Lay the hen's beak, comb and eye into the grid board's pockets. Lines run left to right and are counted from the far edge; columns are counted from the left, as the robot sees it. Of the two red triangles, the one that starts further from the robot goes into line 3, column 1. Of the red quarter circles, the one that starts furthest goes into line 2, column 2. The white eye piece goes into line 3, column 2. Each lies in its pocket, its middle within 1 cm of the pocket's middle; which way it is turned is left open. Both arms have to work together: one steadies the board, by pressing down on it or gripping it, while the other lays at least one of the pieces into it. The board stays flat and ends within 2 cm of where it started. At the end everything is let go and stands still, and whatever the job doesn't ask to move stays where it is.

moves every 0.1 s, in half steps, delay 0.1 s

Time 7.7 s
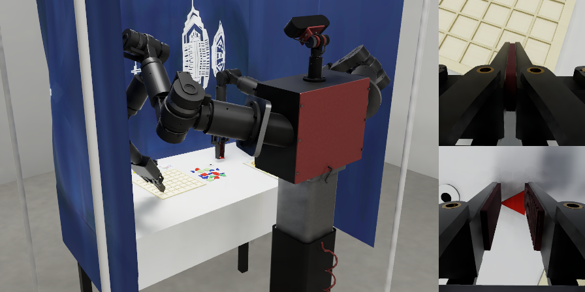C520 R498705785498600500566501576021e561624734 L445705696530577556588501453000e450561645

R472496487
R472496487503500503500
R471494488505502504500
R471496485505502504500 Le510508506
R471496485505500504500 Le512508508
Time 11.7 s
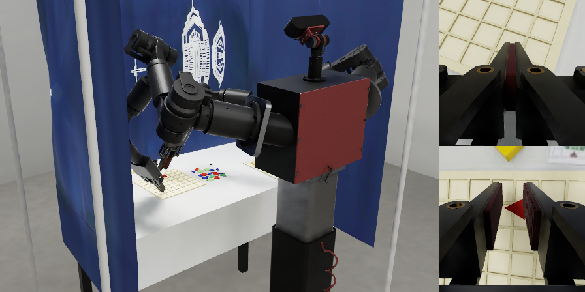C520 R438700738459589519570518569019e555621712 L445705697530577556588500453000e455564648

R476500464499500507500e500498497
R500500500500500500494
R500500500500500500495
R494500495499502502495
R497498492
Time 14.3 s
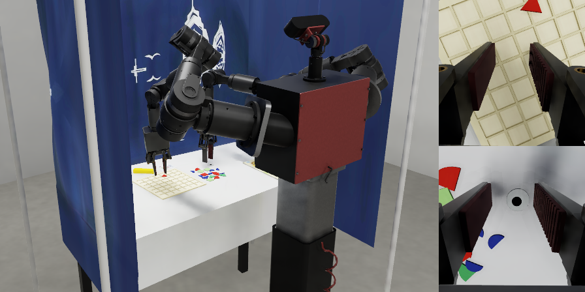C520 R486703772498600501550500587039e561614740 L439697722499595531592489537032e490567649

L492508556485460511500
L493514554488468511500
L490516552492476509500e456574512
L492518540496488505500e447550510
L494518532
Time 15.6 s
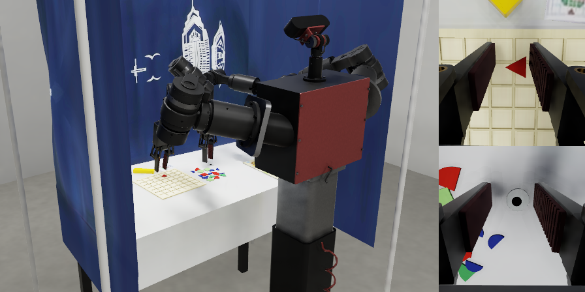C520 R486703772498600501550500587039e561614740 L436701739484597519575500566032e484591653

L511516493
L508518497
L505516497
L503512497e489496501
L500506500e487492500
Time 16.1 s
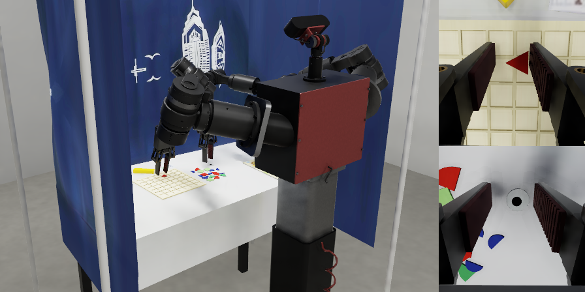C520 R486703772498600501550500587039e561614740 L438705738483597518575500566032e486592653

hold
hold
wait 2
L502502501
L503506503
L503508503
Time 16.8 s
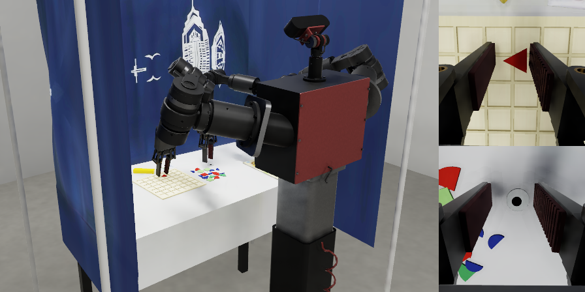C520 R486703772498600501550500587039e561614740 L438706738484597518575500566032e485591653

L503508500
L500506500
L500504500
hold
hold
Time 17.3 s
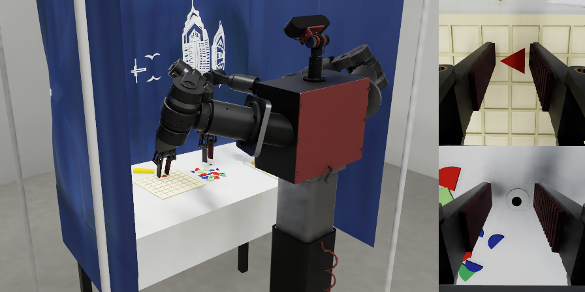C520 R486703772498600501550500587039e561614740 L439707738484597518575500566032e485592653

hold
hold
L500500500500498500496
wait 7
L498502499
L500504500
hold
hold
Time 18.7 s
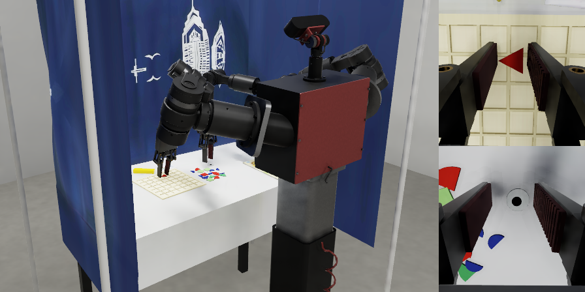C520 R486703772498600501550500587039e561614740 L439707739484597519575500566029e485592653

hold
hold
L498498499
L498494499
L500496497
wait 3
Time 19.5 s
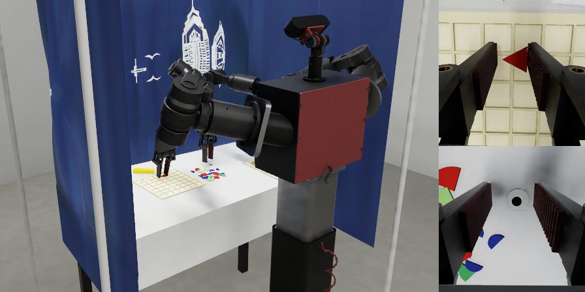C520 R486703772498600501550500587039e561614740 L438707738484597518574500567029e485592653

hold
hold
L499500502
L499502502
L502504501
L500504500
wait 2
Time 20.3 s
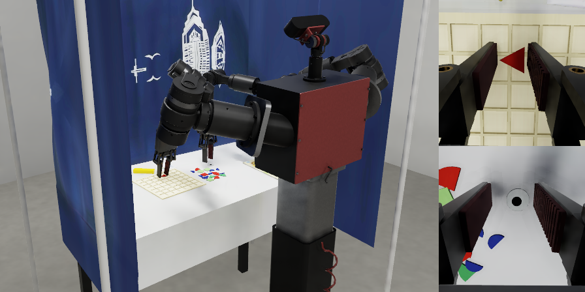C520 R486703772498600501550500587039e561614740 L439707738484597518575500567029e485592653

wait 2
L500502500500500500495
L500500500500500500495
L500500500500500500495
L500502500500500500495
L500500500500500500495
L500500500500500500495
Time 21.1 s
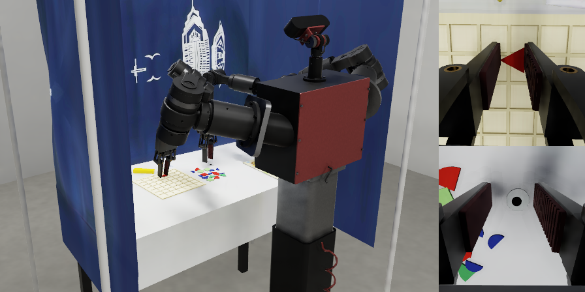C520 R486703772498600501550500587039e561615740 L439707739484597519575500567022e484593653

L500500500500500500495
L500500500500500500495
L500500500500500500508
hold
hold
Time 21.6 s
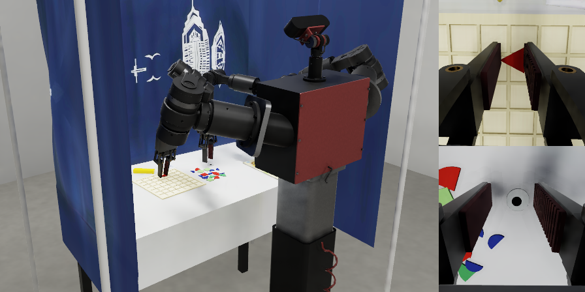C520 R486703772498600501550500587039e561615740 L439707739484597519575500567021e484592653

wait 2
L500496500
L500492500
L500488500
L502486501
L502490501
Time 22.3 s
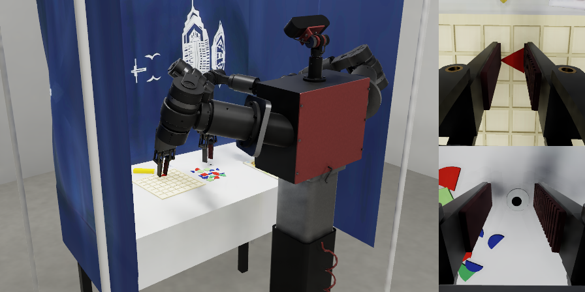C520 R486703772498600501550500587039e561615740 L438706738483597518574500567022e485592653

hold
L498498496498500499500
L495500493
L492500488497502497500
L492498485495502496500
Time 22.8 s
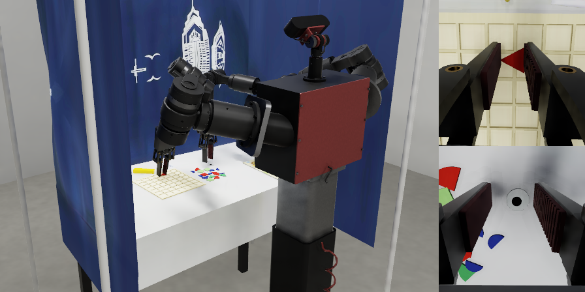C520 R486703772498600501550500587039e561615740 L438706737484597517575501566022e484590653

L489498480495500496500
L488500477495500496500
L487500475495500496500
L485498477495500496500e476484500
L485498477494500495500e473484501
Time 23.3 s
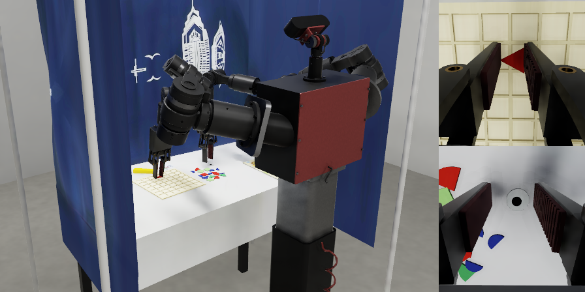C520 R486703772498600501550500587039e561615740 L435706731488598513576501566022e481588653

L487500475495502493500
L485500474495502493500
L485498474494500495500
L485500477495500496500
L485500477495500496500
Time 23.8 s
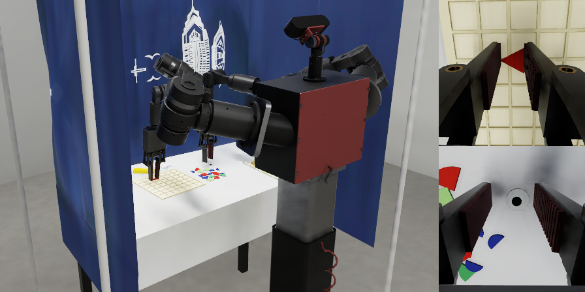C520 R486703772498600501550500587039e561615740 L431705725493599508576500564022e475585653

L485500474494500495500
L487500475494500495500
L485500477495500496500
L485500477495502496500
L487500478495502496500
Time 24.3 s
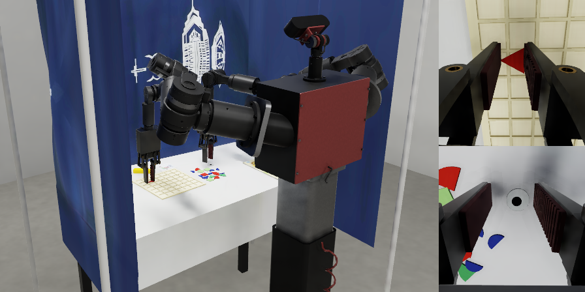C520 R486703772498600501550500587039e561615740 L427706718497600503577501564022e471584653

L490502481495500496500
L493500486
L495500490
L497500497e504510501
L497500500500500497500e502514501
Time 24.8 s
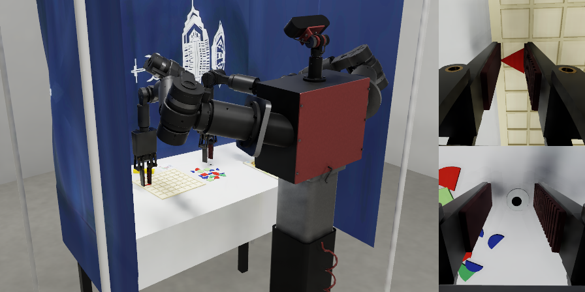C520 R486703772498600501550500587039e561615740 L425706713499600500577501564022e468584653

L496500499
hold
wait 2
L500502500
L499504502
L499506502
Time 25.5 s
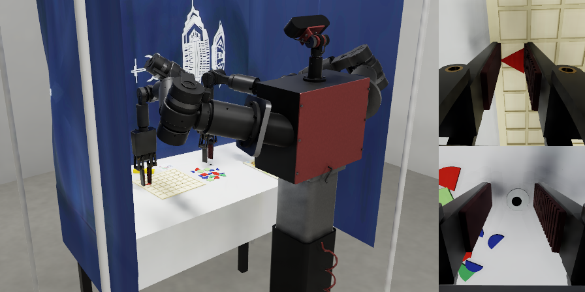C520 R486703772498600501550500587039e561615740 L425707714500600500577500563022e468586653

L500506500
hold
hold
L500500503
hold
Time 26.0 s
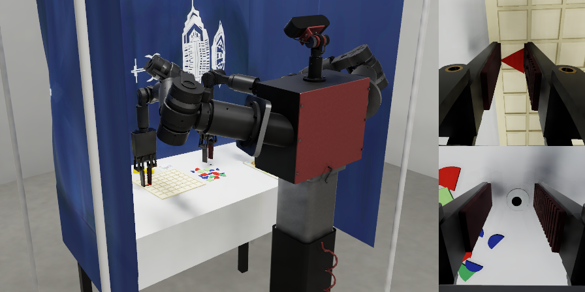C520 R486703772498600501550500587039e561615740 L425707714500600500577500563022e468587653

L500502503
hold
hold
hold
hold
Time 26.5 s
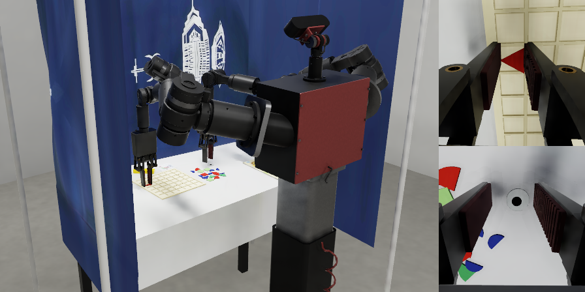C520 R486703772498600501550500587039e561615740 L426708714500600500577500563022e467587653

hold
L497500500
hold
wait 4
L500500500500500500514
L501500498500500500510
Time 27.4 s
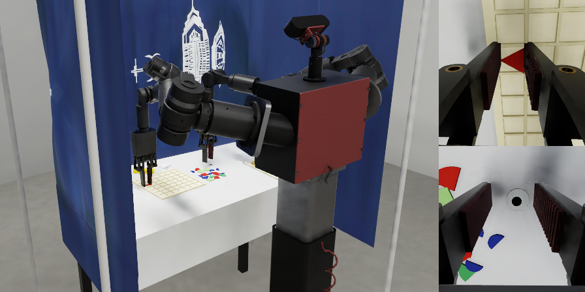C520 R486703772498600501550500587039e561615740 L425708715500600500577499563025e467588653

L500500500500500500506
hold
L500494500
L500488500
L500484500
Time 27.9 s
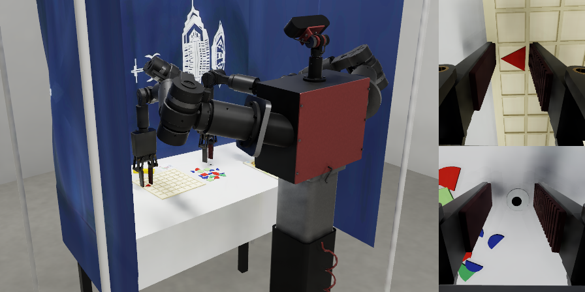C520 R486703772498600501550500587039e561615740 L426707714501600500577499563031e467587653

L500480500
L500486500
L500496500
hold
hold
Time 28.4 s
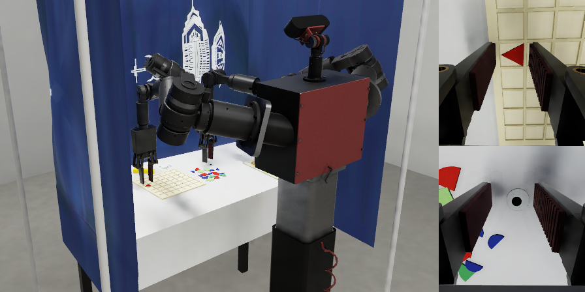C520 R486703772498600501550500587039e561615740 L426704714501600500577499564031e469583653

L508494491503502503495
L517490480508504507495
L527488468515506510495
L533490462521510513495
R509506502 L535492456527512515495
R517510502498500499500 L539496452531512519495e542388457
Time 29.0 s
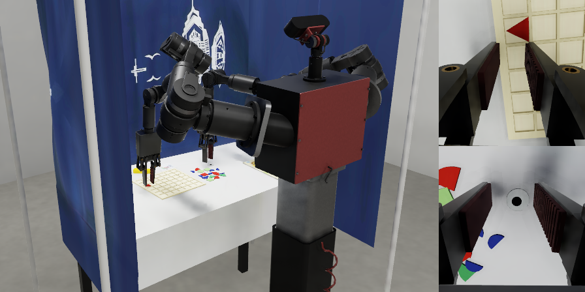C520 R486703772498600501550500587039e561615740 L430703707492599514582499557022e481567650

R516520500 L539496449530510520495e495390456
R507524501 L544498448528512519495
R504520501e497494497 L540506453522506514495
R500514500e494488498 L542512451515498505495
R500508500e493488496 L531514466508498499495e350518472
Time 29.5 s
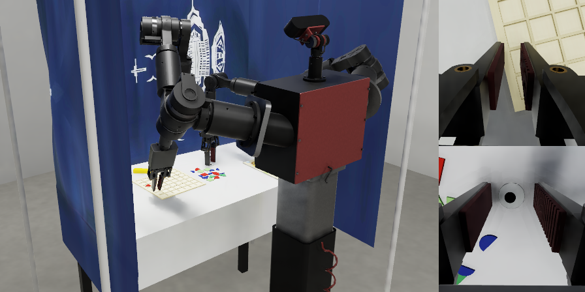C520 R489708772499600500550500587039e563619741 L439703695478590538589502546014e467544640

Re493488496 L522516477503500497495e428522488
Re494488498 L510510488500498497495
Re494488498 L504502495500500500495
Re493488496
Re493488496
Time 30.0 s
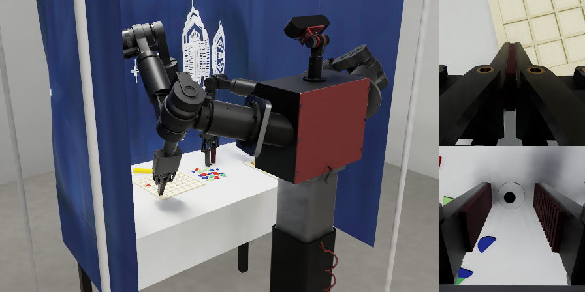C520 R489709772499600500550500587039e563618741 L442706691478589540589501547000e449547637

Re494488498
Re493488499
R498500499e491482498 L502504501
R496502499e490478497 L503506503
R497502500e490480497 L503506503
R498504499e493486496 L502506501
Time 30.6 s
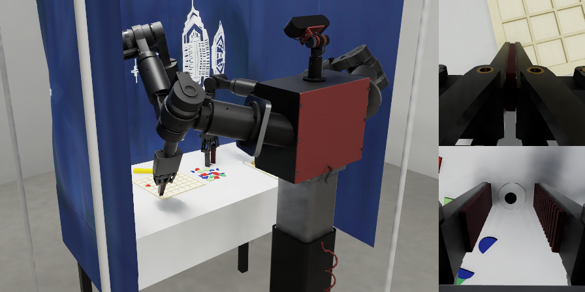C520 R489709772499600500550500587039e563618741 L443706691478589540588500547000e449548637

Re493486496
Re493486496
Re493486496
Re493486496
R499500502501500498500e493484499
Re491482498
R497498500501500498495
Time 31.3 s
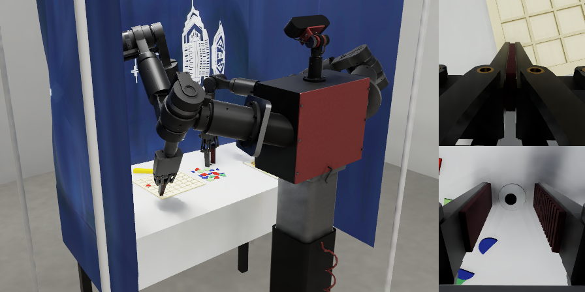C520 R488709772500600500550500587039e562616741 L443707691478589541588501547000e449548638

R498500499500500500495
R500500500500500500495
R502500501501500498495
R500500500500500500495
R500500500500500500495
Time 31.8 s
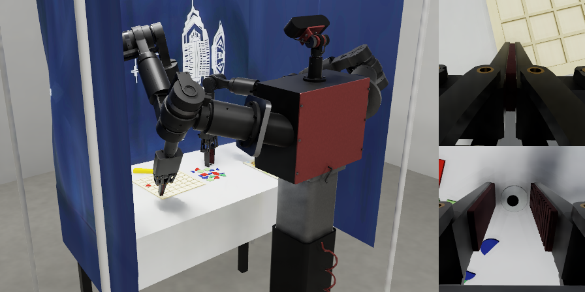C520 R488709772500600500549500587030e562616741 L443707691478589541588501547000e449548638

R503502500500500500495
R500500500500500500495
R500500500500500500495e497494497
R500500500500500500495
R502500501500500500495
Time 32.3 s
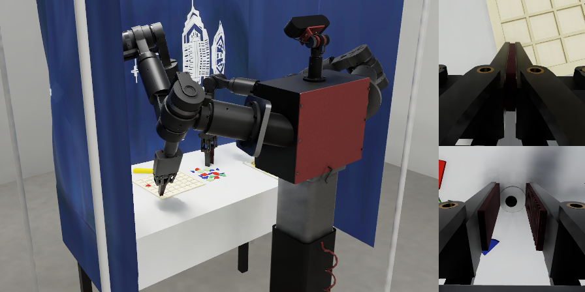C520 R488709772499600501549500587023e562616741 L443707691478589541588501547000e449548638

R501500498500500500495
R501500498500500500495
R500502500498500499495e494492498
R500500500498500499508e494490498
hold
